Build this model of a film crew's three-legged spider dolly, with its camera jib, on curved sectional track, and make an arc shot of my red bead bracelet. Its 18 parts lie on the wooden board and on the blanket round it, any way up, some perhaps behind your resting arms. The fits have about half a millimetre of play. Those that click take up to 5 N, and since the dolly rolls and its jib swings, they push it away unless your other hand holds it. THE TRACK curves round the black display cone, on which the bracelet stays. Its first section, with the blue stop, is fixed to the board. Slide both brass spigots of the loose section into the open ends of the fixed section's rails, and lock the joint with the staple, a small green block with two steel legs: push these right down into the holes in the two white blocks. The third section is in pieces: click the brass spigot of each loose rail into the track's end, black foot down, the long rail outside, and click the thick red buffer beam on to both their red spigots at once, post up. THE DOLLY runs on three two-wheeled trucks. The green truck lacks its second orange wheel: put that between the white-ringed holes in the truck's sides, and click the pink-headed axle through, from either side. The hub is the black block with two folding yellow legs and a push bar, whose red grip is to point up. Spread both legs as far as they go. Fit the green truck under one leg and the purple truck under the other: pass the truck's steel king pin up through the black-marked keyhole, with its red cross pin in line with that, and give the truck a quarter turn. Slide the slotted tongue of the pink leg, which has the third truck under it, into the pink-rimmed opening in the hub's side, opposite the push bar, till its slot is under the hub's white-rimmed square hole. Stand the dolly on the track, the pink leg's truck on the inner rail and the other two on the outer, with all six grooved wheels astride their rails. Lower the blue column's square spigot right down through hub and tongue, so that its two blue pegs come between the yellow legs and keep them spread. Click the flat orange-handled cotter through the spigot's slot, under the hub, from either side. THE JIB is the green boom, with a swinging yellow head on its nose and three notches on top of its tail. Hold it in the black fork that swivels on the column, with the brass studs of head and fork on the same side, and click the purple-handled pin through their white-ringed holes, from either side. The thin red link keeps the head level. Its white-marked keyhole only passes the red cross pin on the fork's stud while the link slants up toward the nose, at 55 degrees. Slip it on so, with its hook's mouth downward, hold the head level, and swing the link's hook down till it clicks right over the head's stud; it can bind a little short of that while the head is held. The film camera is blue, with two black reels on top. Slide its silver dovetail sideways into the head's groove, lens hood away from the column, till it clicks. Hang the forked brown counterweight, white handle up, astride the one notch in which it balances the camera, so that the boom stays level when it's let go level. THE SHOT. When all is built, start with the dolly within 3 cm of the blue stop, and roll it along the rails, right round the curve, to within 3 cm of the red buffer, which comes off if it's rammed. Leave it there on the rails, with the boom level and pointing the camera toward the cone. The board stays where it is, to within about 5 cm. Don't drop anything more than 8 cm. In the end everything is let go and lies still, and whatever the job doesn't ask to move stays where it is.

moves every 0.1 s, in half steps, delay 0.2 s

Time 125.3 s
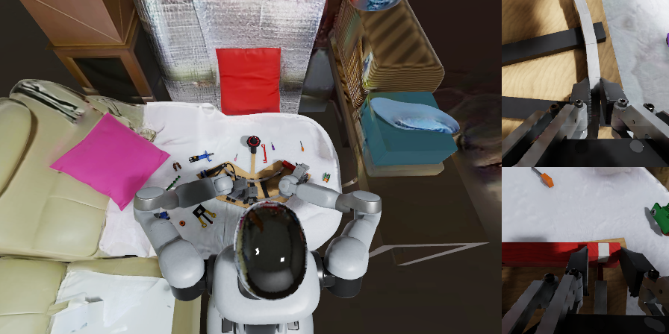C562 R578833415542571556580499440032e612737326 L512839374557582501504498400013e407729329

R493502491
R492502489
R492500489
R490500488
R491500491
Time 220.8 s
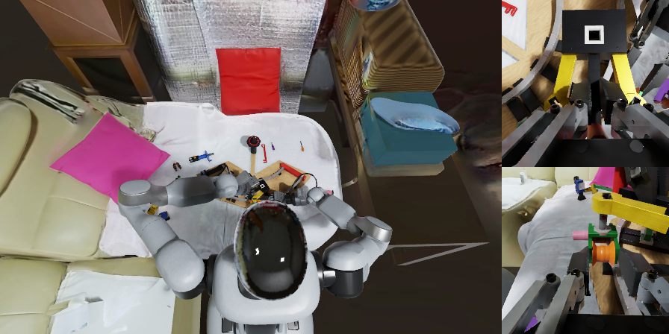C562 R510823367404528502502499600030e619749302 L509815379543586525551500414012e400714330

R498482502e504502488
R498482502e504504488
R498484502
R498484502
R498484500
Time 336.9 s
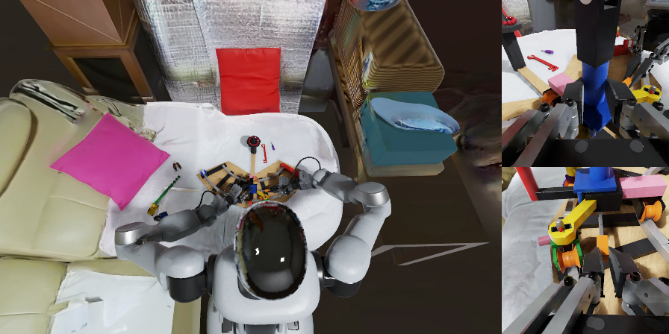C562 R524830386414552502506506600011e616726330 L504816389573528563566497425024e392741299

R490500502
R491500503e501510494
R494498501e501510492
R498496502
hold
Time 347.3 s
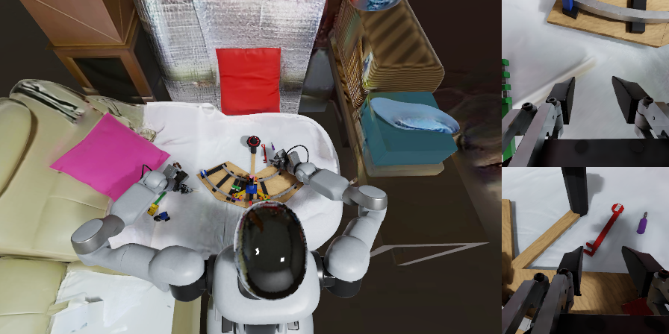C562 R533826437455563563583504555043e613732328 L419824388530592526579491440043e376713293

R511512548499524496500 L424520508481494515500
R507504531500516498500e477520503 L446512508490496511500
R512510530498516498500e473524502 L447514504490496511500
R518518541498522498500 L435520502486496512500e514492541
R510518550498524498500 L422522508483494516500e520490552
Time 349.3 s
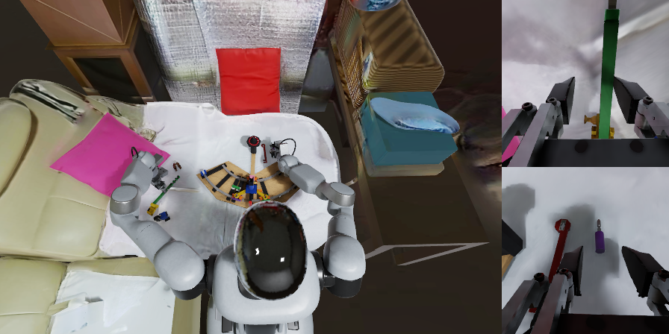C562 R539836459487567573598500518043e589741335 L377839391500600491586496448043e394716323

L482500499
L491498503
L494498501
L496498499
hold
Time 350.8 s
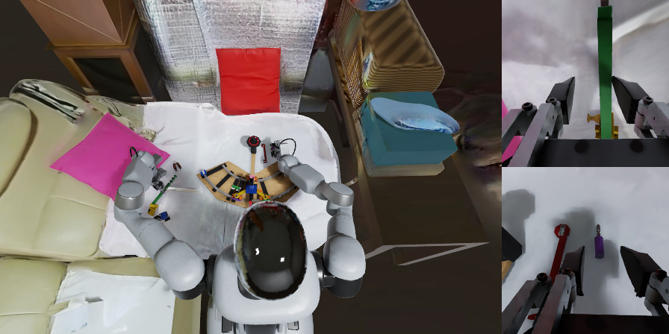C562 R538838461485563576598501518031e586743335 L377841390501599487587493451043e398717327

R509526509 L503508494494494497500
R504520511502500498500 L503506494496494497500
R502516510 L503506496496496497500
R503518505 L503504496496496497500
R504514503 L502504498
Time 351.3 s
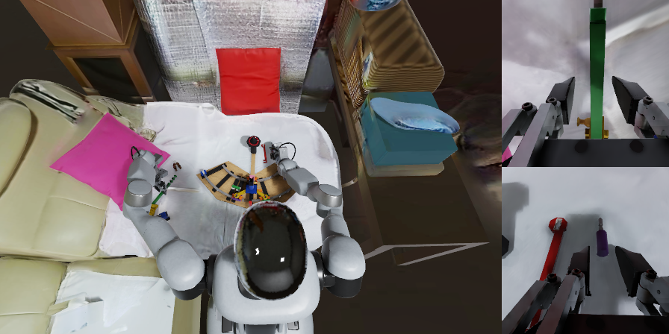C562 R538844463486562577598500518029e577745336 L378842389504598483589489456043e402720329

R501512504 L498502498500498500460
R501512506 L498502498500498500460
R501510508 L501502496500500500468e505492507
R505506505500500500471 L500502498500500498488e505492507
R506502501500500498471 L498500498498502500487
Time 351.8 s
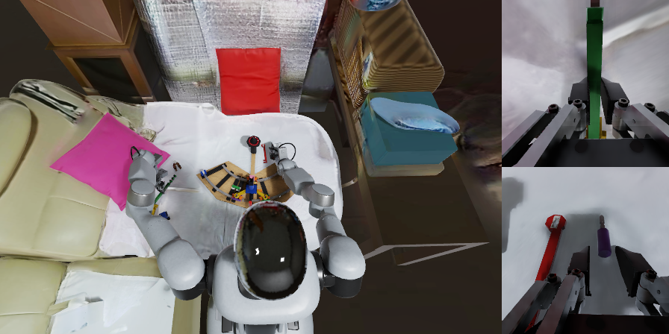C562 R537846464485562577598501518029e571746336 L378843389505598483590488458014e404721330

R504502499500500498481 L500500498498500500488
R498502498500498500488
R498502498500498500488
R498504498500498500488
R498504498
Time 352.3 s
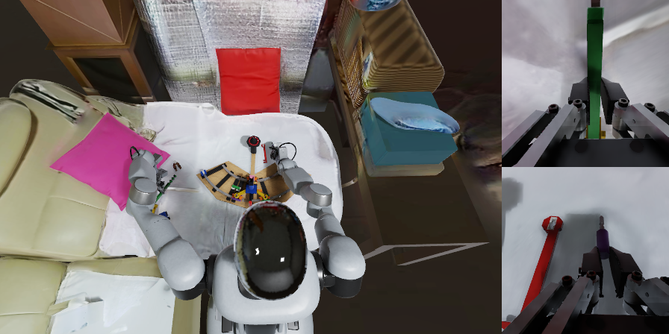C562 R538846465486561578598500518012e569746336 L378842389505598483589488457014e404721331

R498504498
R498504498
R498504498
R498502498
R498502498
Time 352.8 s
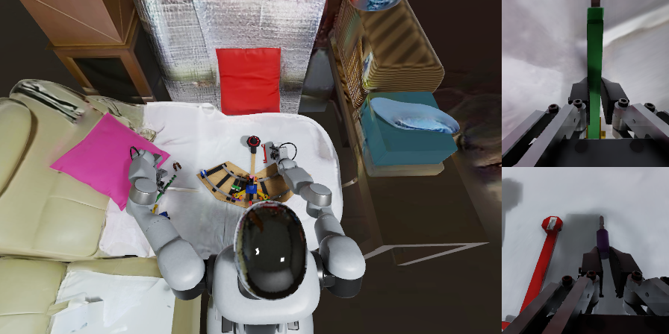C562 R538846465485561578598501518012e569746336 L378842389505598482589488457014e405721331

R498502498
R498504498
R498504498
R500504498
R498502498
hold
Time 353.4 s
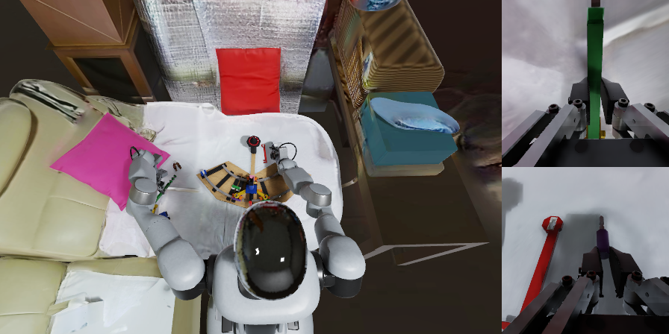C562 R538846465485561578598501518012e569746336 L378842389505598482589488457014e405721331

R498502498
R500504498
R500504498
hold
hold
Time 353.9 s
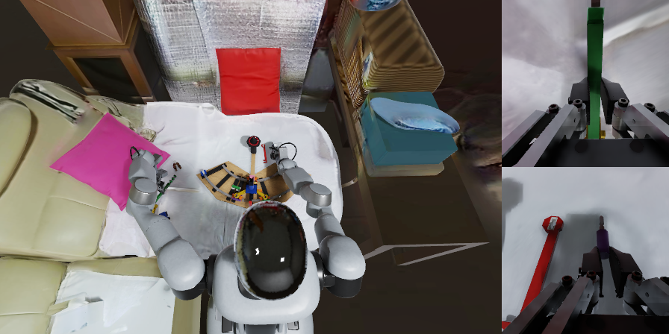C562 R538846465485561578598500518012e569746336 L378842389505598482589488457014e405721331

hold
hold
hold
hold
R500478498 L500478500
R500456498 L500456500
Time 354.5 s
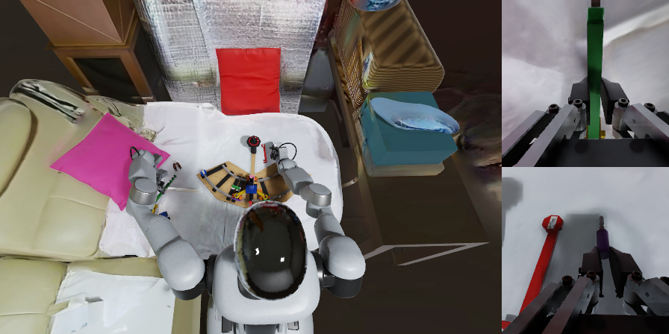C562 R538846465485561578598500519012e572745336 L378842389505598482589488457014e403719331

R494440501 L499442506
R481434503 L503440507
R484458502 L505466505
R491480503 L502488502
R496496499
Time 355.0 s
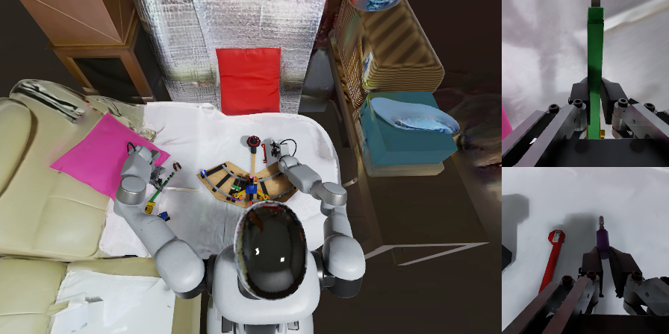C562 R539835464485561578598500519012e583743336 L378831389505598482589488457014e398711329

L498498502
L496496501
L496496501
L495496503
L495496503
L495496503
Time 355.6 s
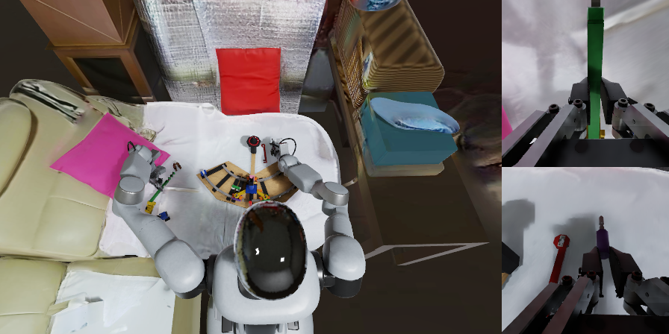C562 R538835464485561577598500519012e585742336 L379832388505598482589487456014e397710328

L497496504
L495496503
L495496503
L497496504
L497496504
L497496504
L497496504
L497496504
L497496504
L498498502
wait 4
R495482477505490497490 L520488503504512499490
R493464454509478495490 L542478504509524497490
R488466450507476497490 L550480502507524495490
R476468446507474497490 L557482499505528493490
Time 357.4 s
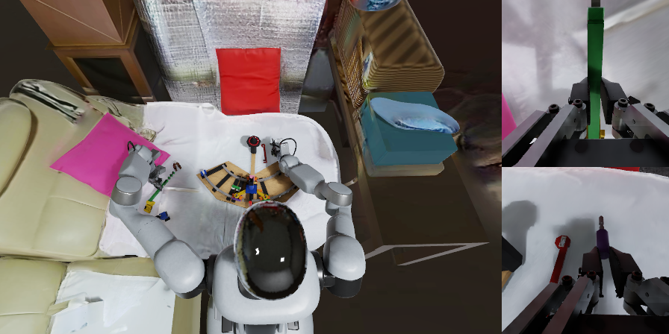C562 R540830460481559578596497526012e593740334 L382829389503599485585489448014e394706326

R471460439509470495490 L555478500507530495490
R482466449507476497490 L544478501505524495490e491464495
R482466449509474497490 L553480500505526495490e494464497
R477462440511470496490 L552476502507532497490
R488476450507478495490e545488473 L547480499507524495490
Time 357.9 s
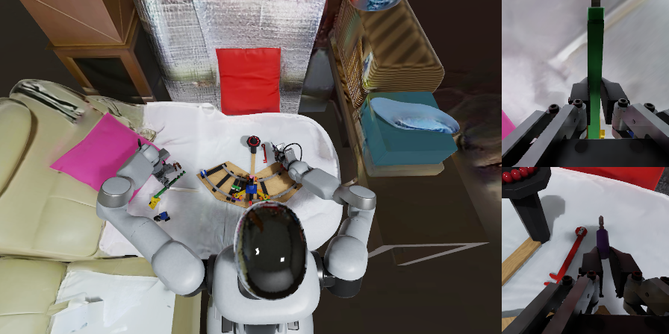C562 R536822449467555577589491545012e609735328 L392824390504599489572490431014e390699323

R484476449507476497490e539490472 L545482499507524495490
R479470438509470497490 L549478497507530495490
R493478452507478497490 L546482501505524495490
R488478450507478497490 L547484499505524495490
R481468438509470495490 L549484497507530497490e498476498
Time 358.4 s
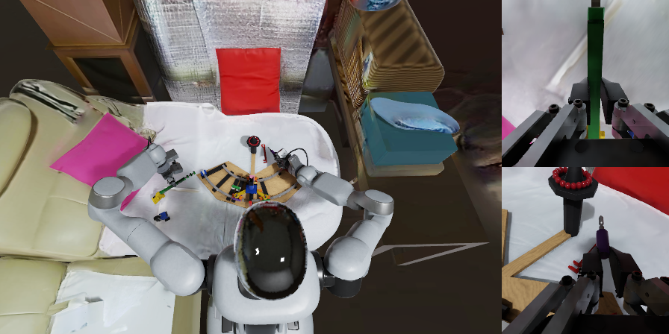C562 R535815436453551572577484561012e620730322 L404818391507600495553492416014e388693320

R489478452507478495490 L545484499505524497490e502478500
R489480452507478495490 L547484499507526495490
R482474436509470495490 L551482500509532495490
R493482452507478497490 L541488498505522497490
R491482452507478497490e522492477 L545486499505522497490
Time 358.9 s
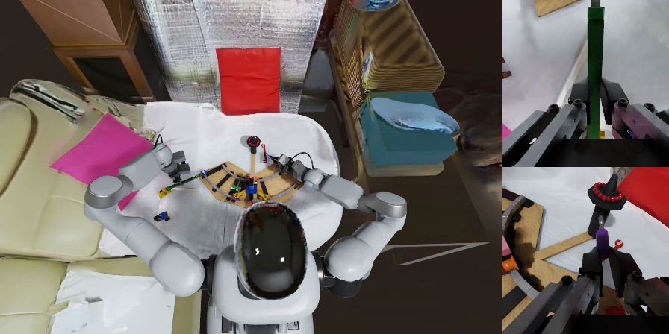C562 R532808423440548564560475576012e628725318 L414814391509600499531497405013e388689320

R486478435509470493490e525488471 L553482500507532495490
R491484452507480497490 L544486501505524495490
R489482454507480497490 L543486499505522497490
R485478437509470495490 L551482500509530495490
R493484454507478497490 L544486501507524495490
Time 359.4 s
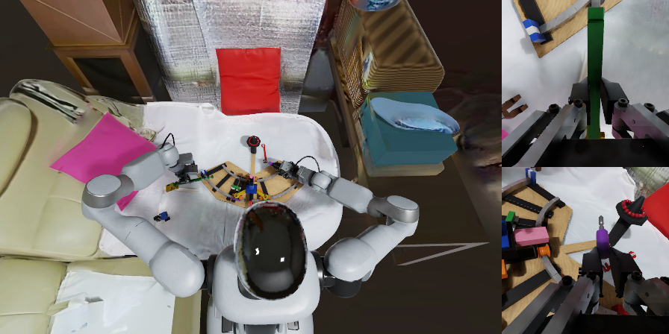C562 R529803411430546554543468584012e634720313 L424811391512599502511500401014e388686320

R491488452507478495490 L543486499505524497490
R486486433509470493490 L554480502509532495490
R493490452505480497490 L544484501505524497490e498506500
R493494452507478497490 L542486500505524497490e498508500
R488492435511468494490 L555486500507530493490
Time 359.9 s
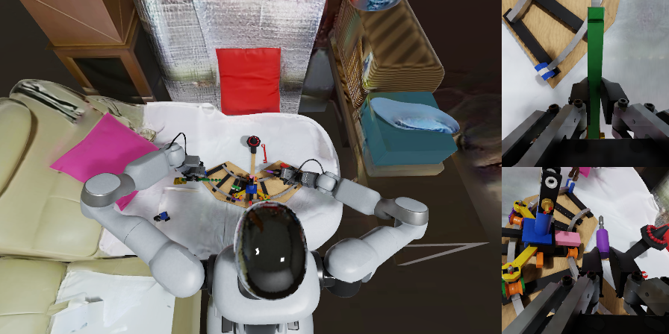C562 R528799398422546542524460589012e637716309 L436806392516599505486507401013e388685320

R495498455505480495490e508500485 L541490498505520495490
R480496473502488498490e501508494 L542486500507522497490
R466496472504488499490 L554484502509532495490
R473498478502490498490 L570480503511540494490
R489500490 L568480503511538494490
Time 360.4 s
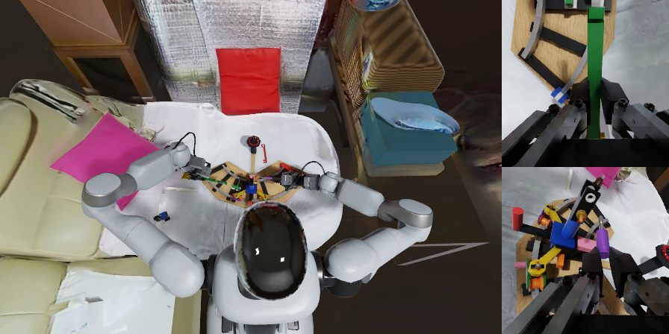C562 R524797388417547531507454589012e638716308 L447803392522597506464514408013e389685321

R500504498 L566480502509538493490
R501504496 L566480502509538495490e512510516
R501504496 L566480504511536496490e510512514
R501504496 L569484499509538493490
R501504496 L567486498509538493490
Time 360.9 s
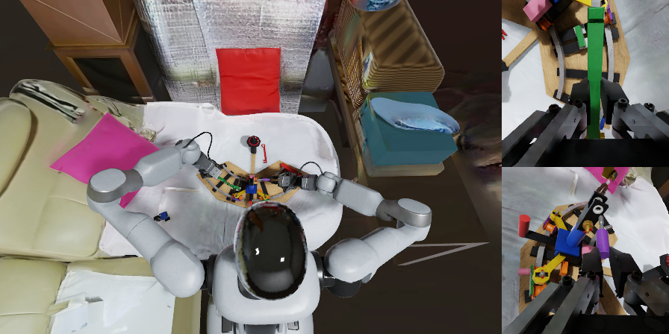C562 R523797387417547530506454589012e638716308 L464798393529596507436524427013e393684325

R501504496 L566484502509538493490
R500504498 L564484502509536493490
L564486504509536493490
L562490502509536495490
L564492502509536495490e525520524
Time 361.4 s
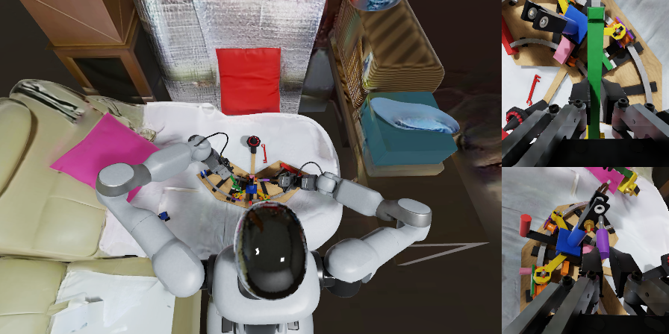C562 R523797387417547529505454589012e638716308 L482794393536593503416534459013e398686331

L564492502509538493490e525524524
L560494503509534493490
L538496504507520497490
L532496501505518497490
L532496501505520497490
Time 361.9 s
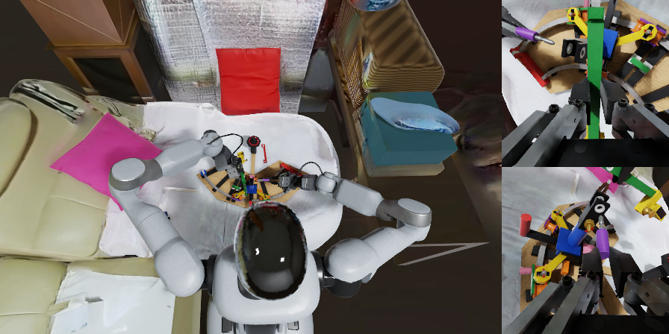C562 R523797387417547529505454589012e638716308 L496792394541591499409540486013e404688337

L534496501505518497490
L528496502505514497490
L516500500502508498490
L512506500500506500490
L510510500500506500490
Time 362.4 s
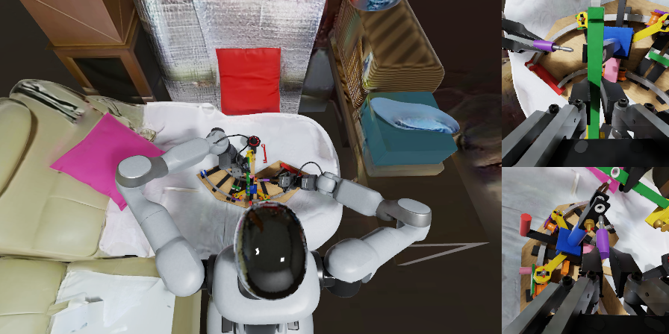C562 R523797387417547529505454589012e638716308 L501791394542591498409542498013e408689339

L512510500500506498490
L510510500500506498490e515490508
L510510500502504498490e517486511
L508510501502506500490
L506508501
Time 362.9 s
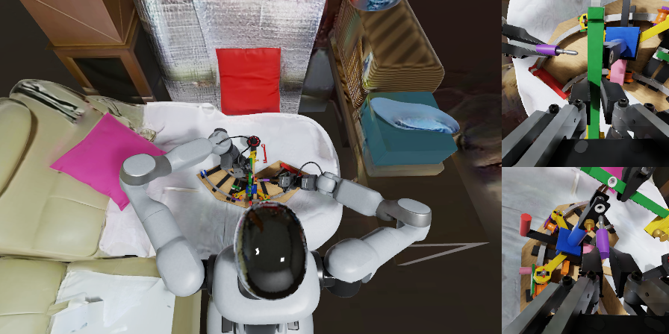C562 R523797387417547529505454589012e638716308 L504793394543590496410543503013e410689341

L504504501
hold
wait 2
L502506498500498498490
L504510501501496494490
L502512498
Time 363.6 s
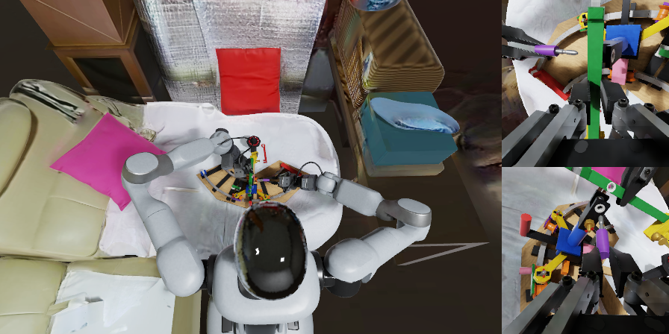C562 R523797387417547529505454589012e638716308 L505794394544590497410544504013e411689341

L500512498
L502510498e509488505
L502510500e511484506
L496506501
L494502501
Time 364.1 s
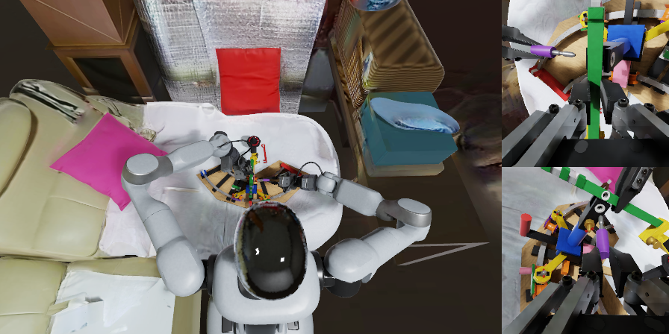C562 R523797387417547529505454589012e638716308 L505797394546589497411546504013e411689342

L494502501501500508490
L494504501502500514490
L498504498502502516490e534466515
L499504496500500516490e536464516
L494504499501500518490
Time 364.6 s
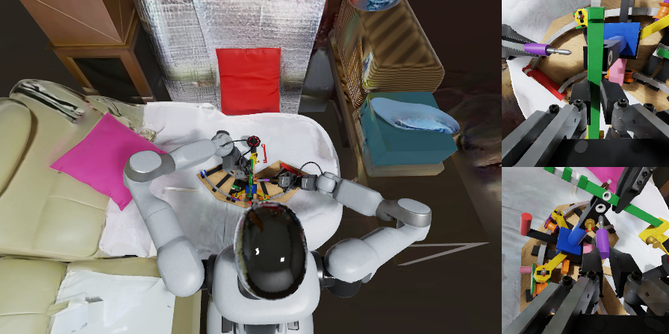C562 R523797387417547529505454589012e638716308 L505797394539592498408539504013e415686343

L494504499502502516490
L496504497502502516490
L496506497500500516490
L496506497500500516490
L494506499500500516490
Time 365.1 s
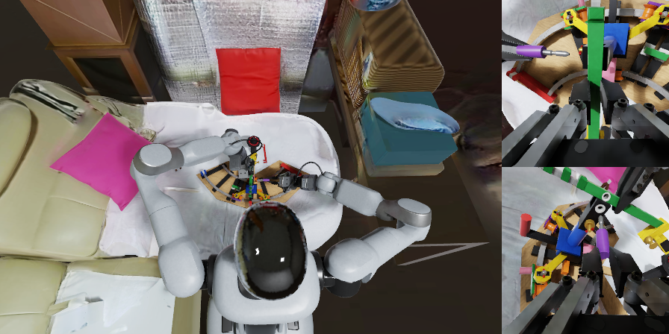C562 R523797387417547529505454589012e638716308 L504797394526597498403526504013e423680347

L494506499502500516490
L494506499502500514490
L494506497500502514490
L494506499500500516490
L496506499500500516490
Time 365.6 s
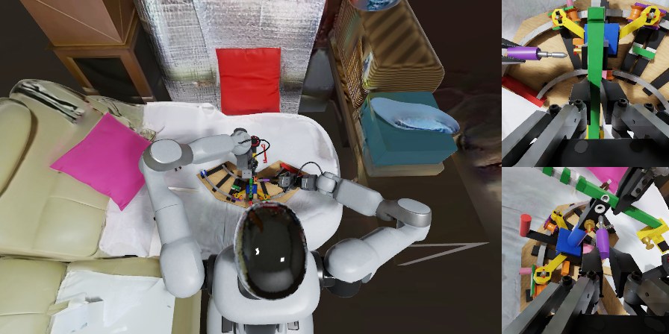C562 R523797387417547529505454589012e638716308 L504798394512599499401512505013e431678349

L496504499502500516490e519512507
L496506501501500508490e501522504
L502510500
L498512502
L500510500
